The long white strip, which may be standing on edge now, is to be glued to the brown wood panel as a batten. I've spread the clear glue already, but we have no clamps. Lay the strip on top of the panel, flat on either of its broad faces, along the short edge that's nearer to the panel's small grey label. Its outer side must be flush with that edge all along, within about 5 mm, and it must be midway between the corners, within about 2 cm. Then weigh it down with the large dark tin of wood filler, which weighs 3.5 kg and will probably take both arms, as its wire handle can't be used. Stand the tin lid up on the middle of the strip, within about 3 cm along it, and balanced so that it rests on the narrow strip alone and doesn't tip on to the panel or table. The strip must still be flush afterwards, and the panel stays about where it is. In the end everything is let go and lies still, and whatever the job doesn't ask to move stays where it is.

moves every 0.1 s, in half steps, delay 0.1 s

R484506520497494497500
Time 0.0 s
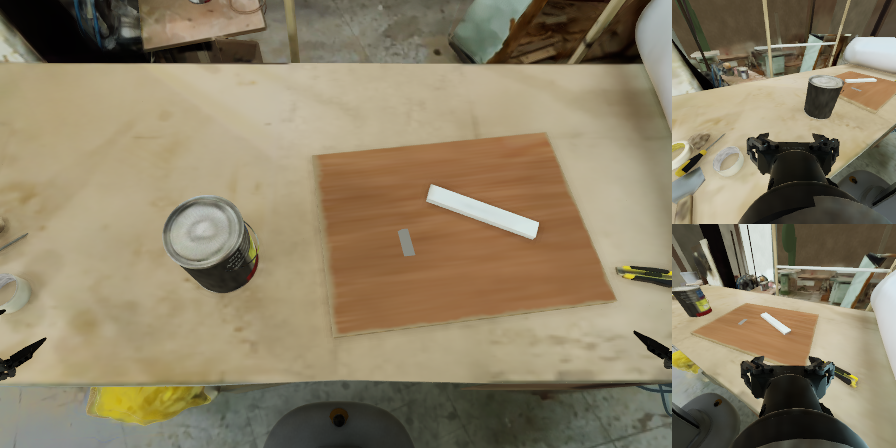C565 R649689291461557572588499548102e629661165 L361686288541560569587499450102e381660163

R469510539495488493500
R458514555494484492500
R455516556492484492500e536456543
R456514554492484492500e537452545
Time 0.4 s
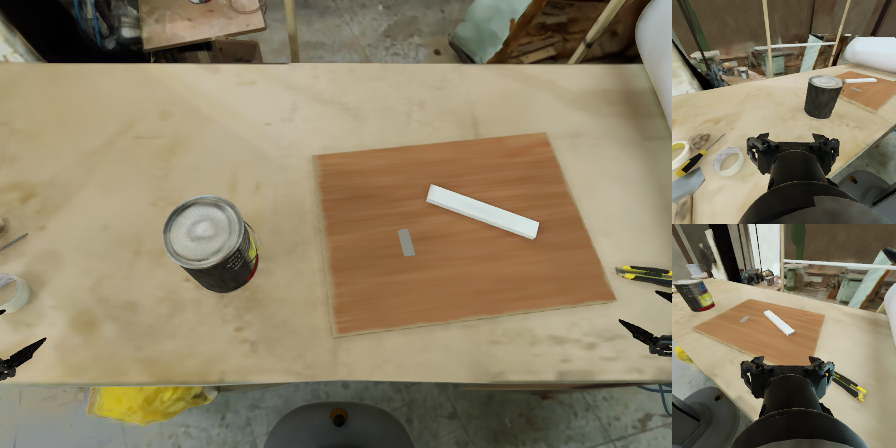C565 R644691299459561567584497554102e634658170 L361686288541560569587499450102e381660163

R455518552492484491500
R456518556492484492500
R456516554492484492500
R459516552492484492500
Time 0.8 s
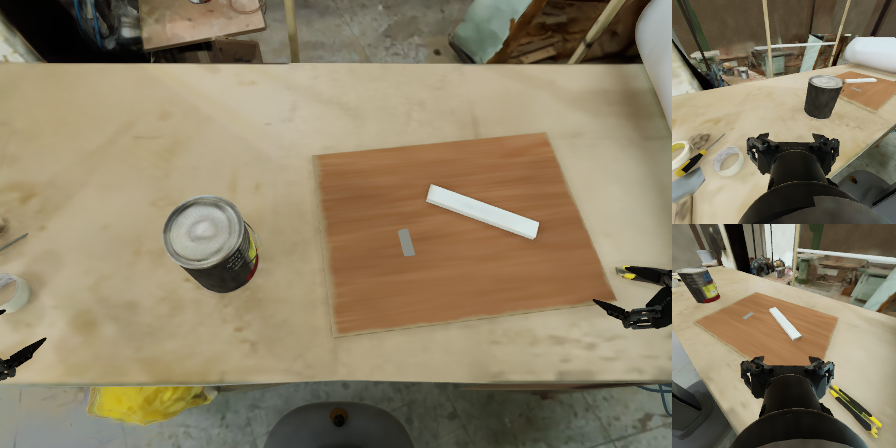C565 R635694310455567559577495563102e640650181 L361686288541560569587499450102e381660163

R458518555492484492500
R460518554492484492500
R460516554492484492500
R461516556494486492500
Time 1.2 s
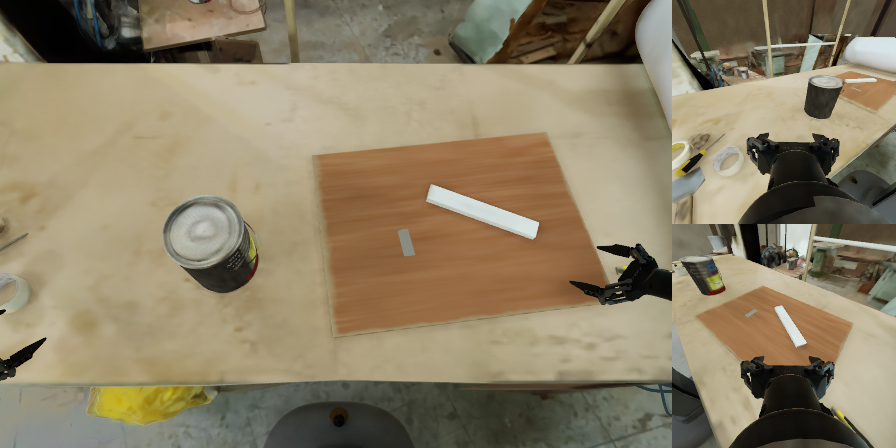C565 R626697321453572551569495572102e645644195 L361686288541560569587499450102e381660163

R460516554494486492500
R459518552492484491500
R460518554492484491500
R460516554492484492500
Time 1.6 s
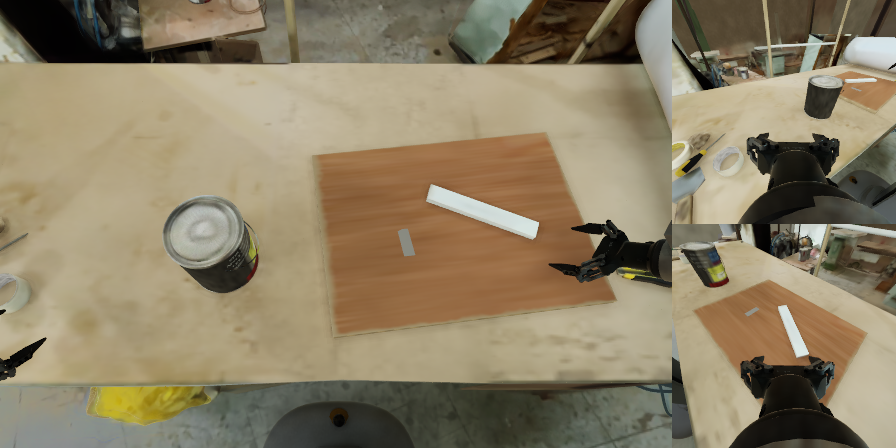C565 R618700332452577542561494579102e647638211 L361686288541560569587499450102e381660163

R462518553492486492500
R461518556492486492500
R462518553492484492500
R465518550492486492500
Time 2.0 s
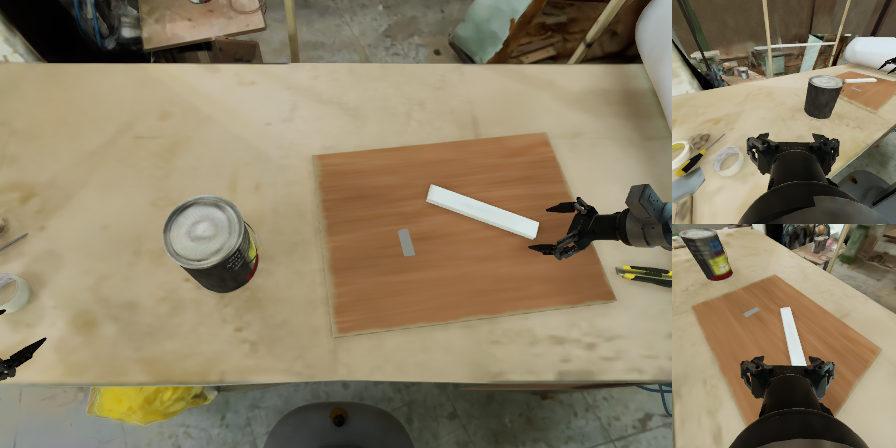C565 R610703343452581534552495585102e645632229 L361686288541560569587499450102e381660163

R468516546494488492500
R472514540495488493500
R477510532496490495500
R487508521497496497500
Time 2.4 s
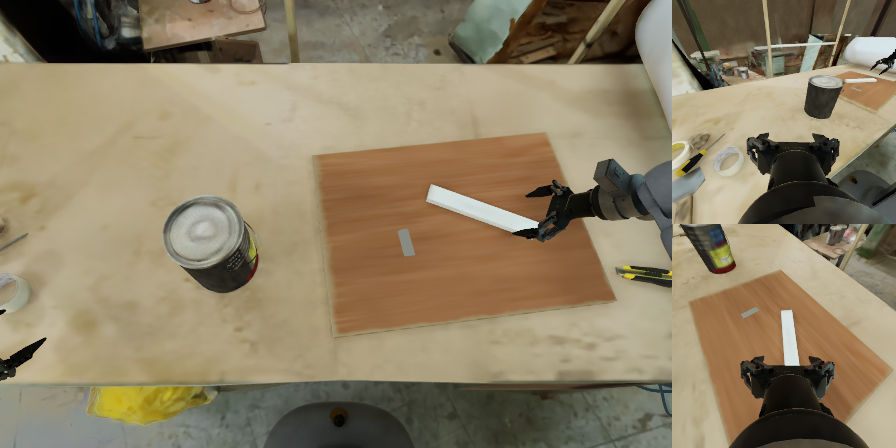C565 R603705352454585526544496590102e640628243 L361686288541560569587499450102e381660163

R489508515497496497500
R491508515497496497500
R489506515497496497500
R492506512499496498500
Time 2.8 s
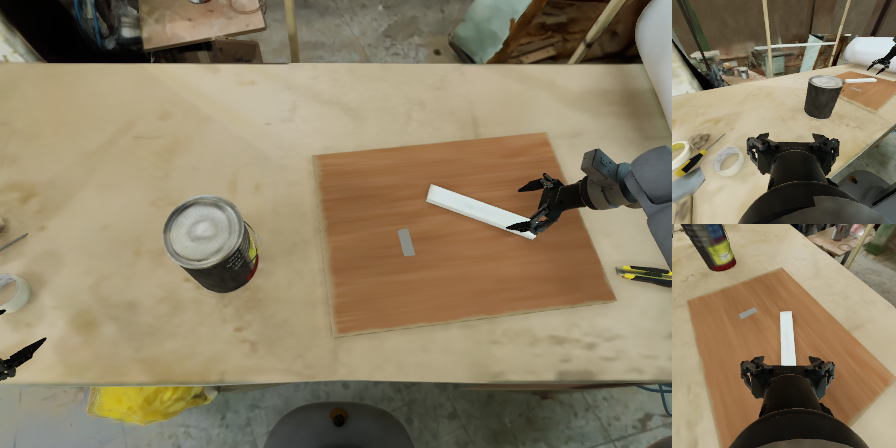C565 R601706355455586523541497591102e638627250 L361686288541560569587499450102e381660163

R493506509
R493506509497496499500
R492504512
R492502512499498498500
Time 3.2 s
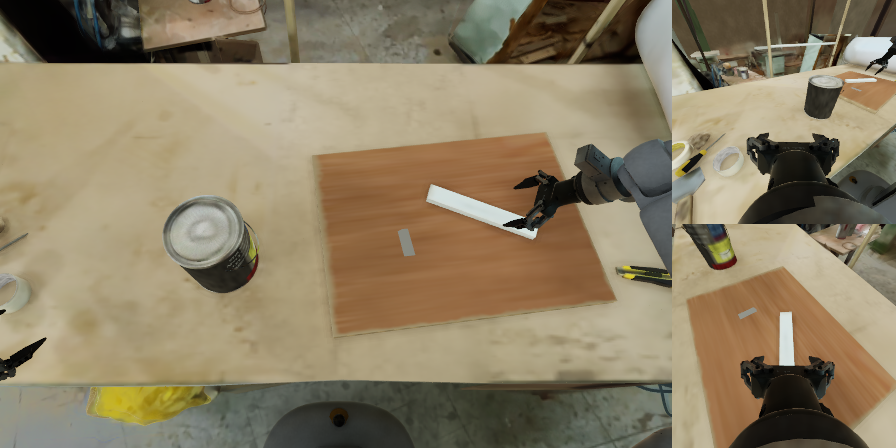C565 R599707357455587521539497592102e636627253 L361686288541560569587499450102e381660163

R496502506
R498502501
hold
hold
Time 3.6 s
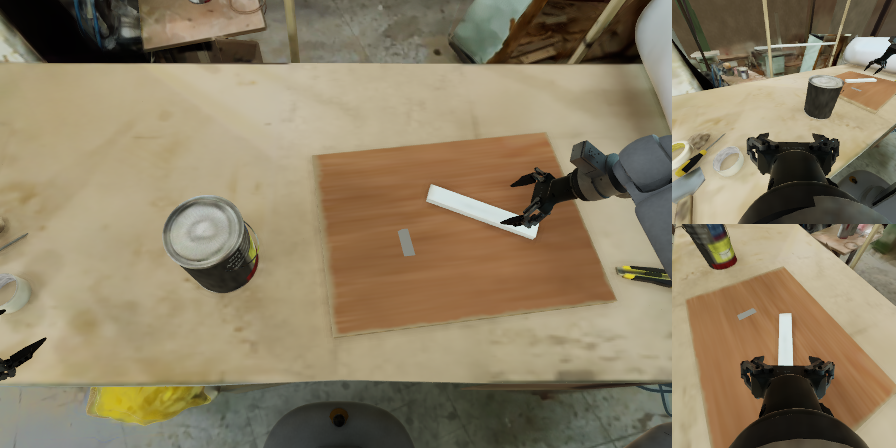C565 R598707358455587521538497592102e635627255 L361686288541560569587499450102e381660163

R493518503499500498475
R485532506499500498475
R477542503498498501481
R477540503498498501495
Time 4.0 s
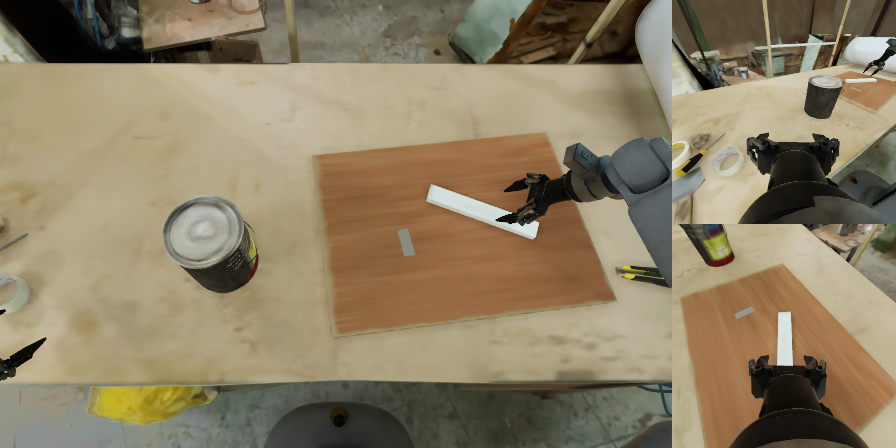C565 R597711359456587521538497592080e634628256 L361686288541560569587499450102e381660163

R483534505
R485524506
R491516504
R493512503
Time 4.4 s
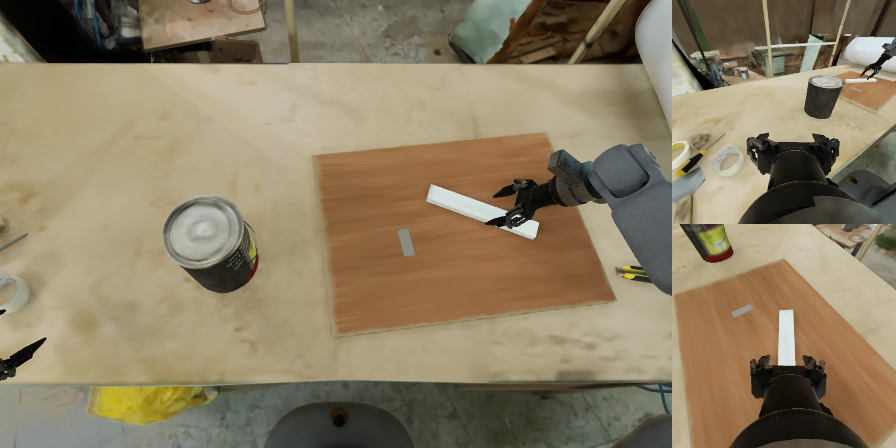C565 R594717360456587520538498592077e633630258 L361686288541560569587499450102e381660163

R491512504
R491512504
R491512504
R493510503
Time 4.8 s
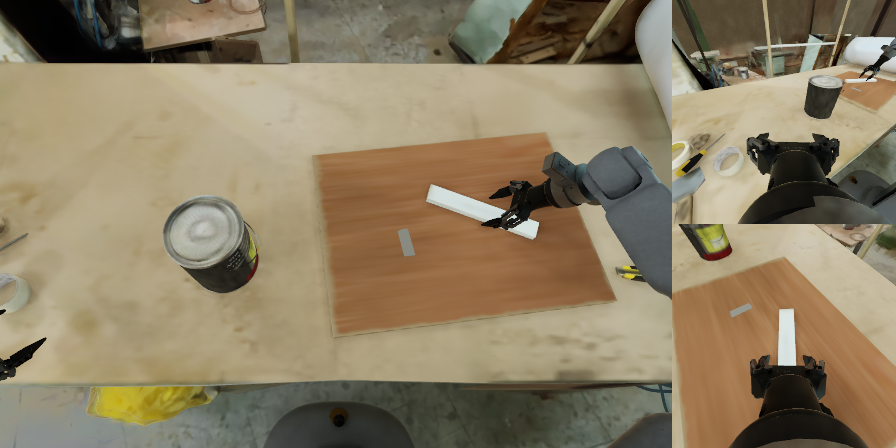C565 R592720360456587520538498592077e633631259 L361686288541560569587499450102e381660163

R493512503
R494508502
R496502502
hold
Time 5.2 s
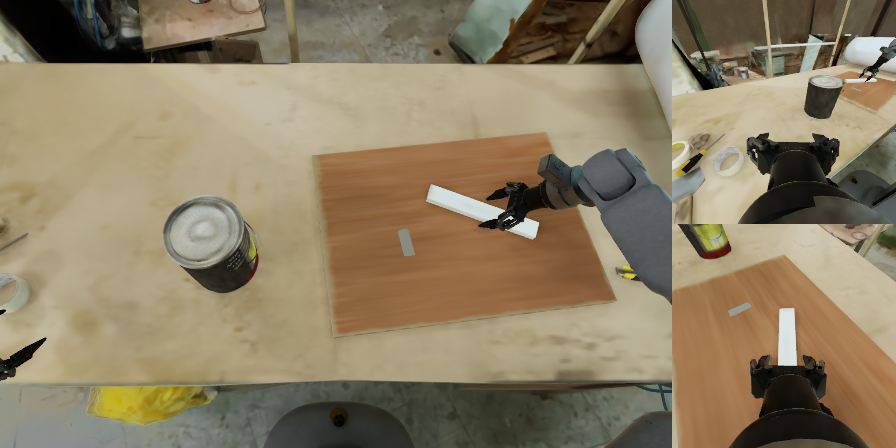C565 R592722361456587520538498592077e632631260 L361686288541560569587499450102e381660163

hold
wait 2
R498500501501500502460
R498500501500500500460
R500502500500500500460
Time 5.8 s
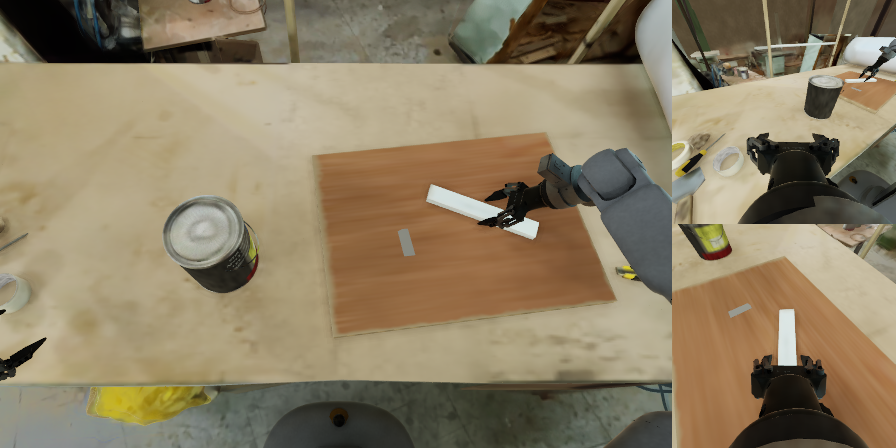C565 R591721361455587520538498593058e632631260 L361686288541560569587499450102e381660163

R502500499500500500460
R500500500500500500460
R500500500500500500460
R500500500500500500460
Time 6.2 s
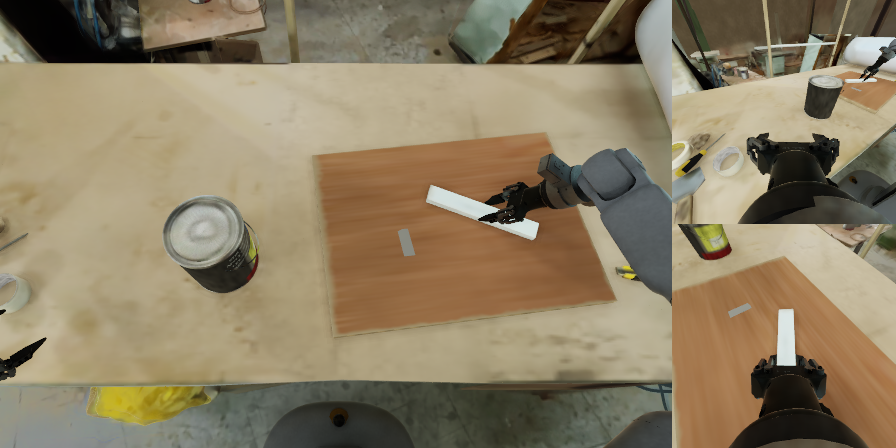C565 R591721361455587520538498593043e632631260 L361686288541560569587499450102e381660163

R500474500
R500446500
R471422499503508501490
R446414495503516501490
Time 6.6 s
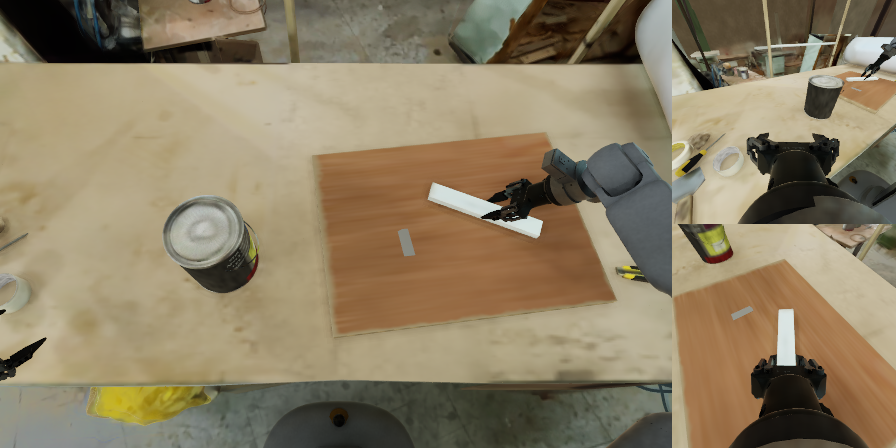C565 R591716361456588520540498592043e633629259 L361686288541560569587499450102e381660163

R420444486501518502490
R417476488503520501490
R420496480500518500490
R420498480500518500490e502488495
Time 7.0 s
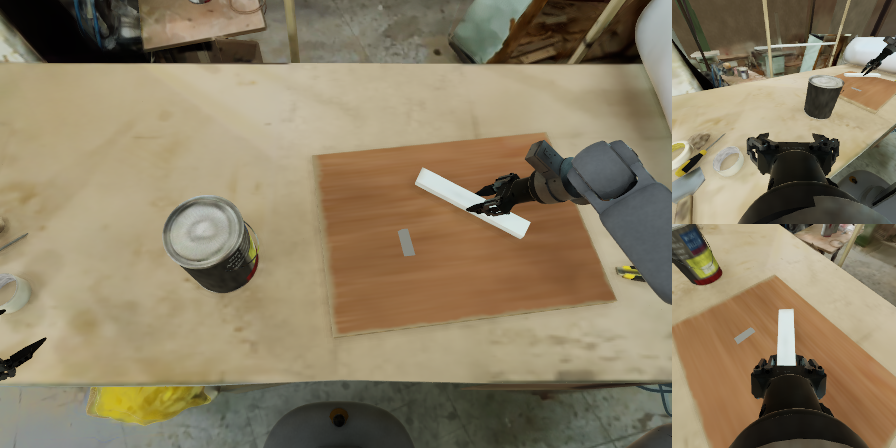C565 R578707360460587528554497584043e635626254 L361686288541560569587499450102e381660163

R419498483500518500490e487448506
R422500481499518498490
R427500481499518498490
R427502481499518498490
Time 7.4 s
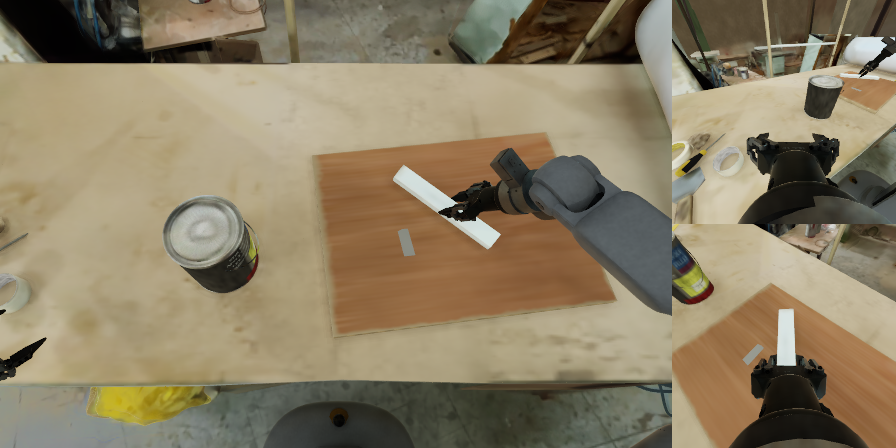C565 R563707357464587534567498575043e633618255 L361686288541560569587499450102e381660163

R426504479499518498490e469454524
R424502480501518497490
R425500482501520497490
R419500483500518500490e457464536
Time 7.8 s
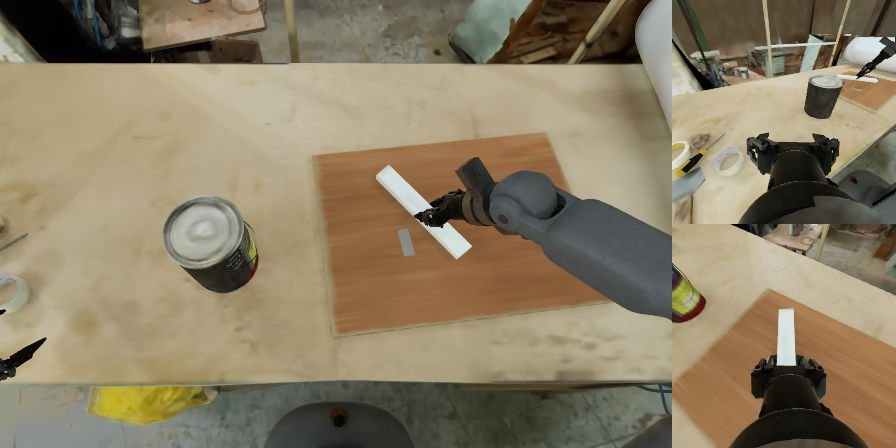C565 R550707355471587539578498562043e627610260 L361686288541560569587499450102e381660163

R416500482500518500490e444450541
R426500484501518497490
R426500484501518497490
R421500484500518500490e432466544
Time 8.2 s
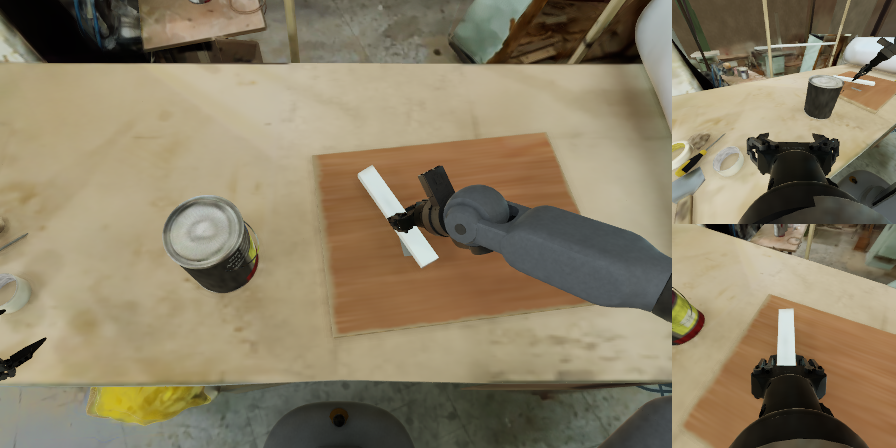C565 R535707352478587544587498549043e617604268 L361686288541560569587499450102e381660163

R419502483500518500490e424466546
R426500486501518497490
R425500487501520497490
R422502485500520500490
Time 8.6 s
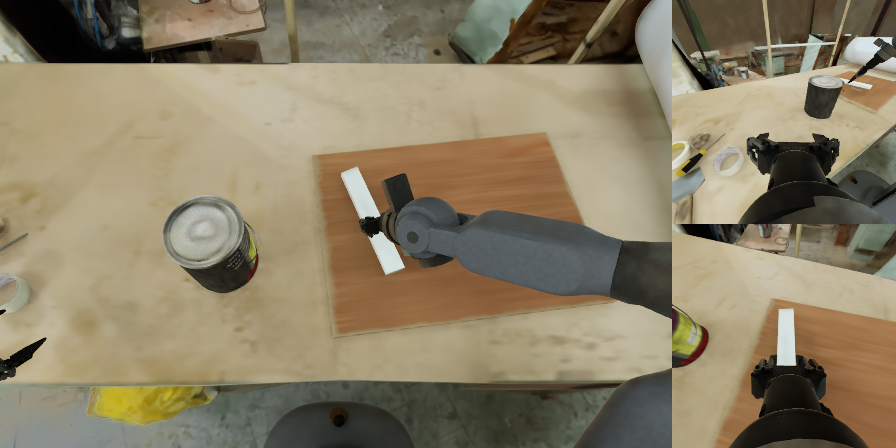C565 R520708350485587547594498535043e604599277 L361686288541560569587499450102e381660163

R420502486500518500490e440524547
R428508489500518500490e449544548
R432516488501516502490
R443518489501514502490
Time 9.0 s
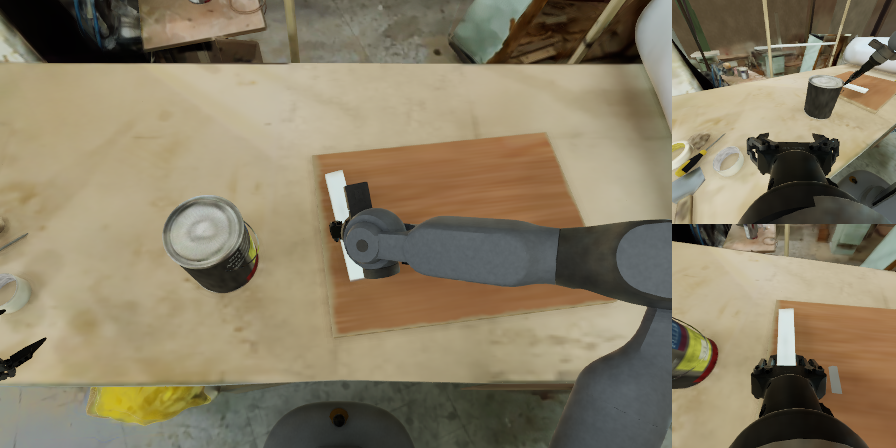C565 R506709347492587548598497521043e592604286 L361686288541560569587499450102e381660163

R456514493500510500490e472552531
R473508498500506500490e497560523
R483516496
R494518501
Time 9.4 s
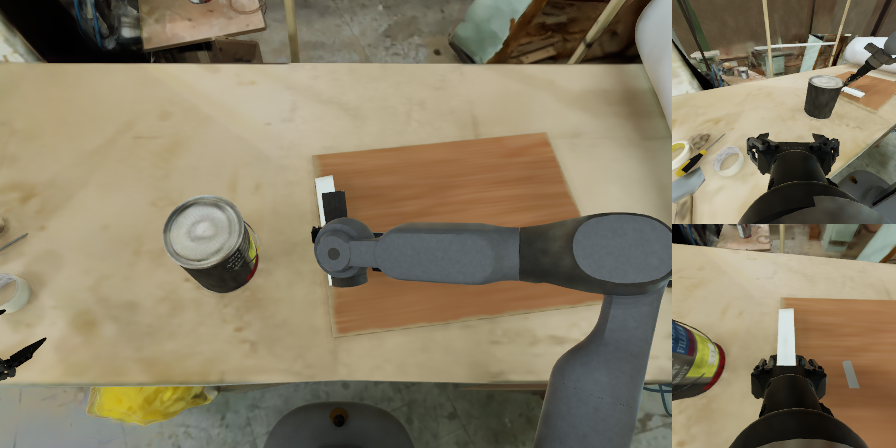C565 R499712346495587549599497515043e586612291 L361686288541560569587499450102e381660163

R498518501e511552511
R497516499e515562511
R496518495
R496514500
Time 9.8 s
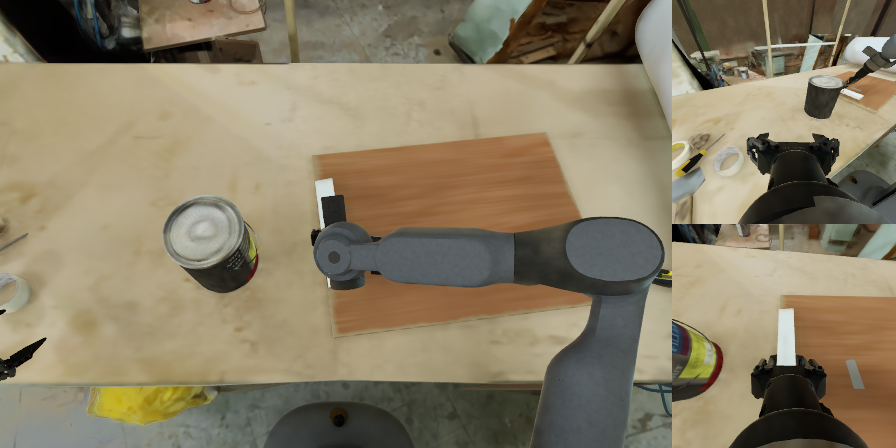C565 R499716346495587549599497514043e588620293 L361686288541560569587499450102e381660163

R496512502e504534505
R496512502500502500490e504540505
R497510497
hold
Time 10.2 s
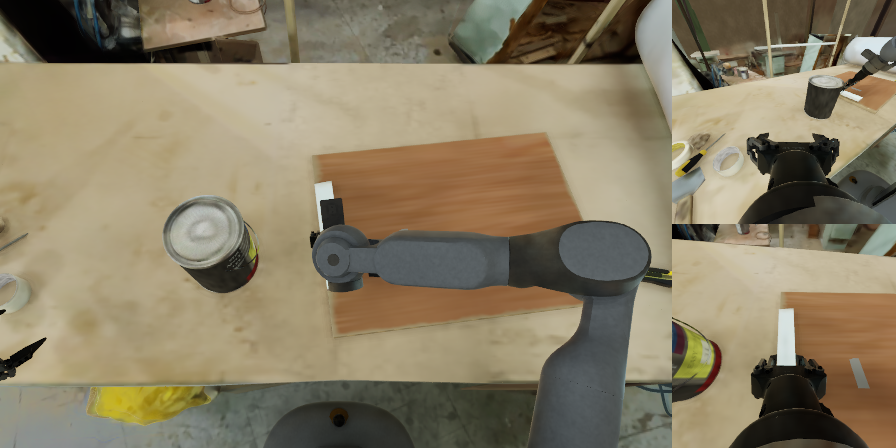C565 R498719345496587549599497514043e588626294 L361686288541560569587499450102e381660163

hold
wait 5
R501504502
R501510502
R501510502
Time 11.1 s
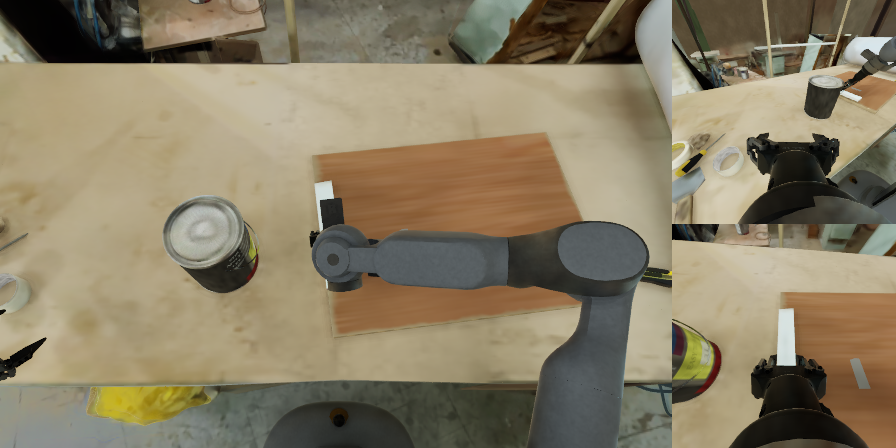C565 R498719346496587549599497513043e588627294 L361686288541560569587499450102e381660163

R501512502
R501512502e503518501
R502512499e503516501
R501508497
